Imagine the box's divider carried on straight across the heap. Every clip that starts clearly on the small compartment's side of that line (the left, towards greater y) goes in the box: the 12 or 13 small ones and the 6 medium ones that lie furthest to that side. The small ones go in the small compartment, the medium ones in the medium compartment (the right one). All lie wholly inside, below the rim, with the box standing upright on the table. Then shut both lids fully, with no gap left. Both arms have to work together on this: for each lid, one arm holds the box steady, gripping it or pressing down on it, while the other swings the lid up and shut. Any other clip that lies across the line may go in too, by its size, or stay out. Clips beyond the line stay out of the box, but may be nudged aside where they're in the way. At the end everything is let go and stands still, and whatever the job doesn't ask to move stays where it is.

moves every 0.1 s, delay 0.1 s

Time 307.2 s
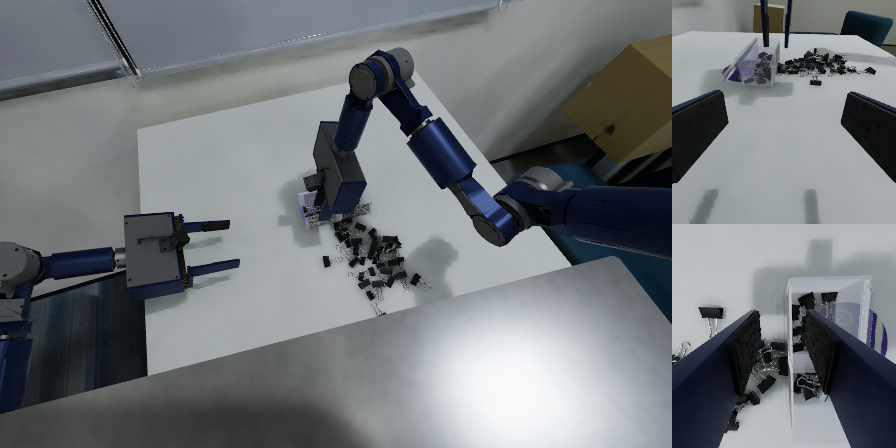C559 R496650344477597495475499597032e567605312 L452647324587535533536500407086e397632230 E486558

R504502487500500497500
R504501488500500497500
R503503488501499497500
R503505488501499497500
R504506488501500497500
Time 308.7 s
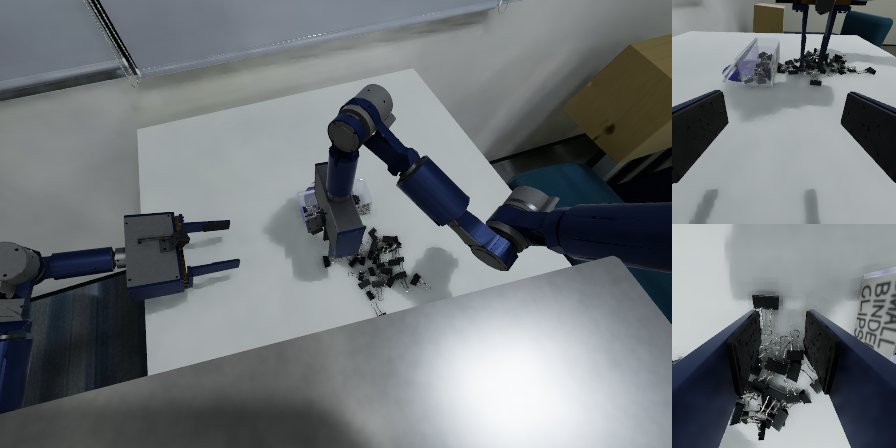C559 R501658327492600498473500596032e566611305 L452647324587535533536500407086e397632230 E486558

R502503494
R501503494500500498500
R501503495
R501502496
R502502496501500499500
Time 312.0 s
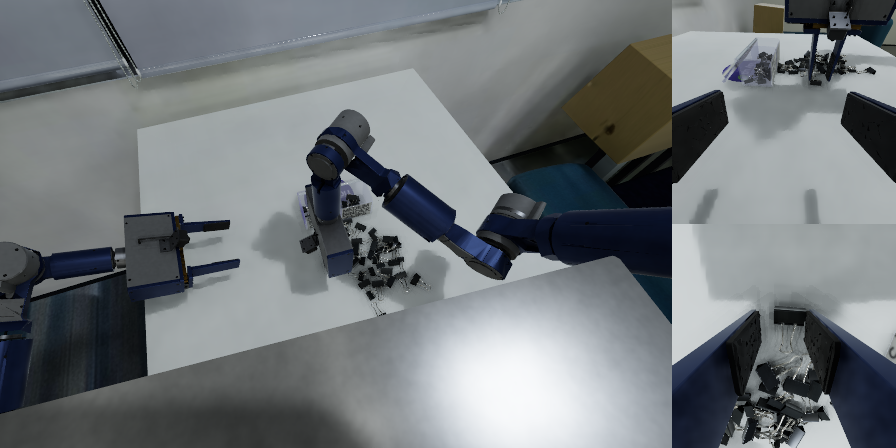C559 R500664322500600500472500596032e563612302 L452647324587535533536500407086e397632230 E486558

R497501502
R498502501
R499503500
R499504500
R499504501
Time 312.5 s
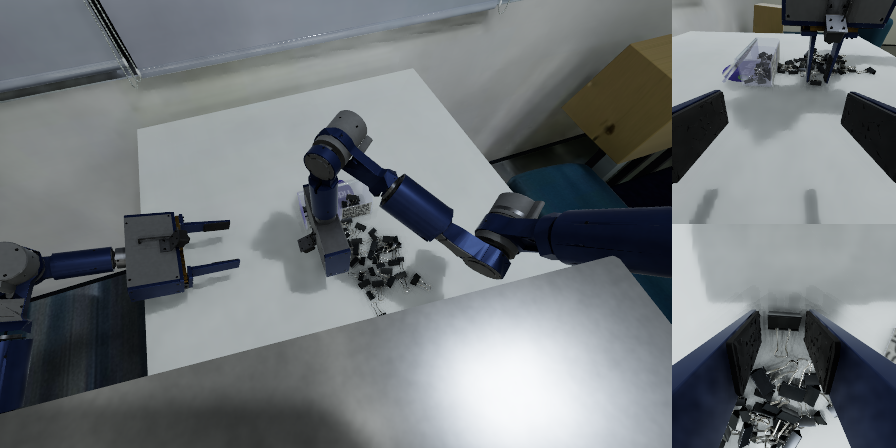C559 R499665323500600500472500596032e562612302 L452647324587535533536500407086e397632230 E486558

R499504501
R500504500
R500504500
R500503500
hold
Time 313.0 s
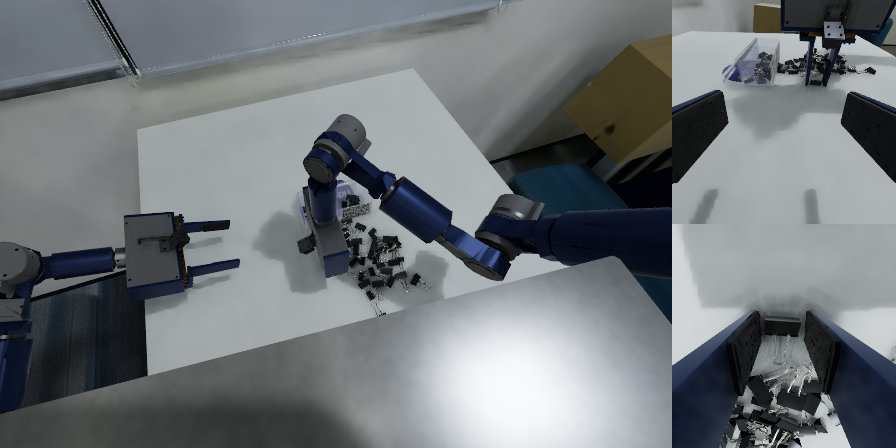C559 R498667323500600500472499596032e562612302 L452647324587535533536500407086e397632230 E486558

hold
hold
hold
R500500500500499500482
R500500500500499500482
R500500500500500500490
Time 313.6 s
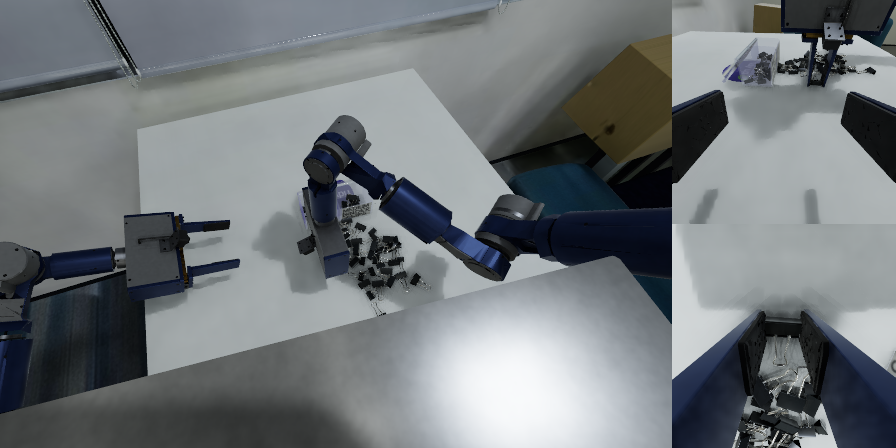C559 R498667323500600500471499596024e562612302 L452647324587535533536500407086e397632230 E486558

R500500500500500500490
R500500500500500500490
R500493501
R500487501
R503478509
R506470517
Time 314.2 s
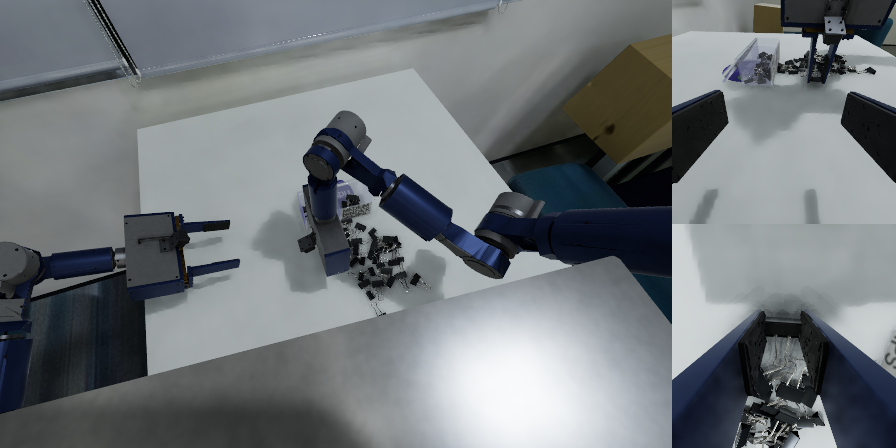C559 R499664324500600500471500596024e562611303 L452647324587535533536500407086e397632230 E486558

R508467522
R508466524
R505479514
R501494504
hold
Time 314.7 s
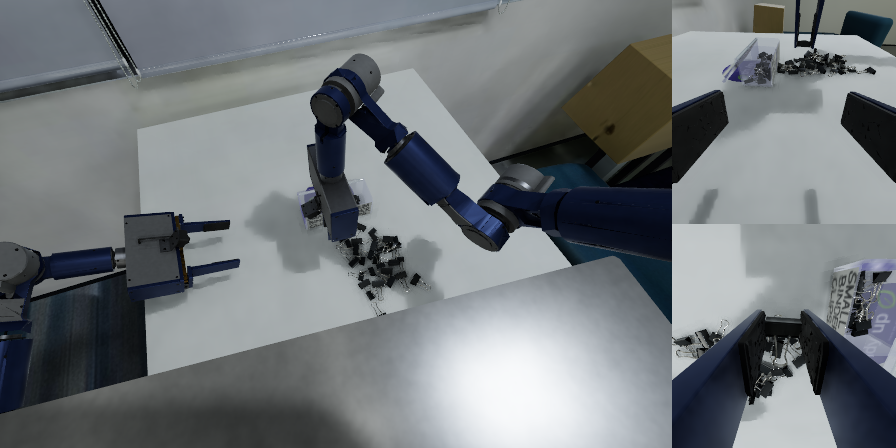C559 R501649333499600501472499596024e561603310 L452647324587535533536500407086e397632230 E486558

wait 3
R502500506
R503500511
R504499514
R504499514
R504500514
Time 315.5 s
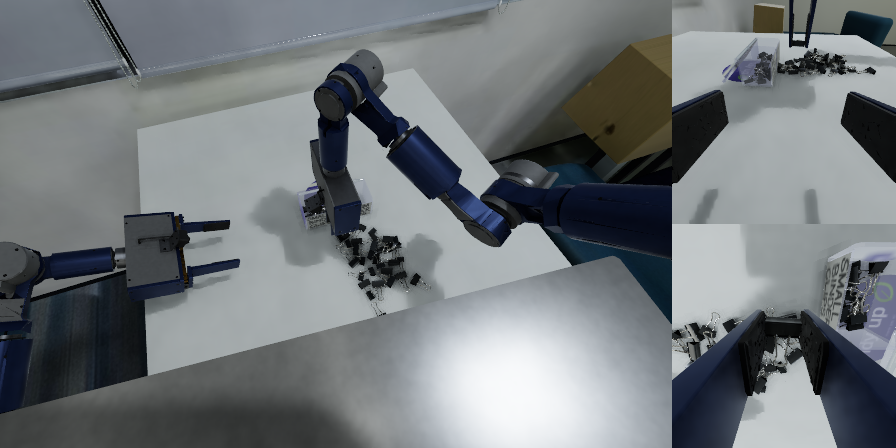C559 R503650337500600500471500596024e562602311 L452647324587535533536500407086e397632230 E486558

R504500514
R504499514
R503499513
R503499513
R504500513
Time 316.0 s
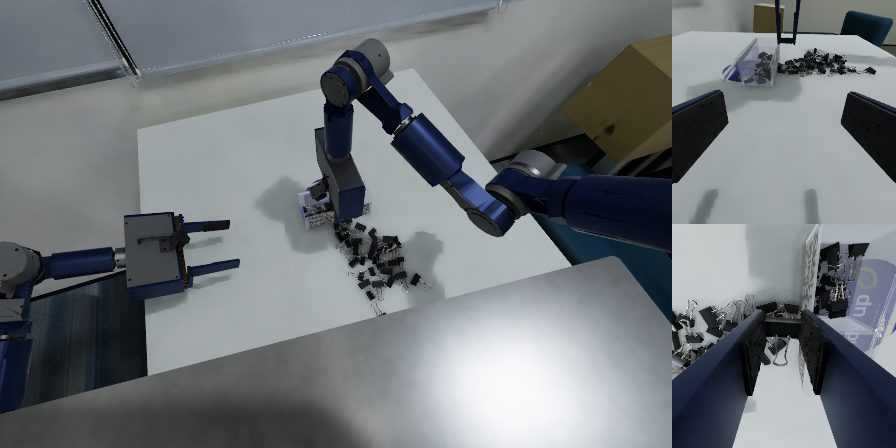C559 R505650344500600500471500596024e563600314 L452647324587535533536500407086e397632230 E486558

R504500513
R504499514
R504499514
R504499514
R503499514
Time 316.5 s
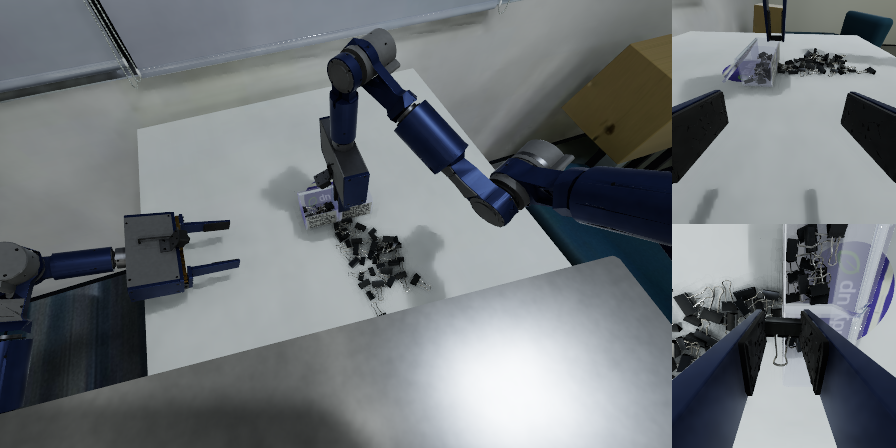C559 R507650351500600500471500596024e564597316 L452647324587535533536500407086e397632230 E486558

R503500513
R503500513
R504500513
R503504510
R502509507
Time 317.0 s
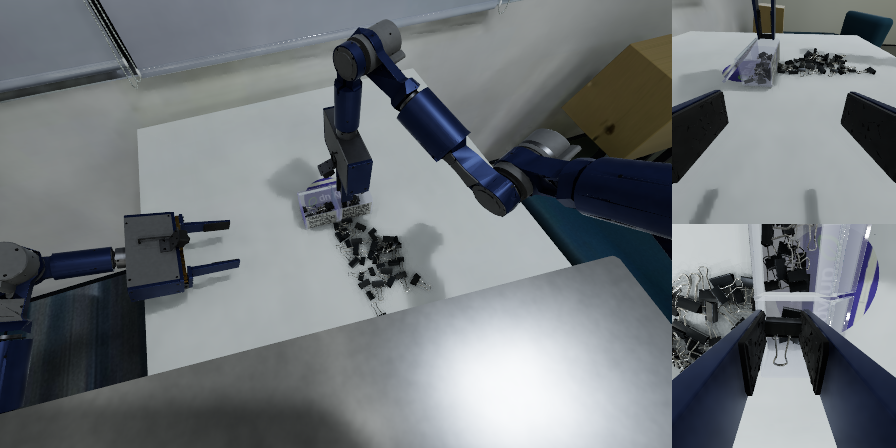C559 R508650357500600500471500596024e564594318 L452647324587535533536500407086e397632230 E486558

R501512503
R501512501
R500508500
R500506500
R500507500
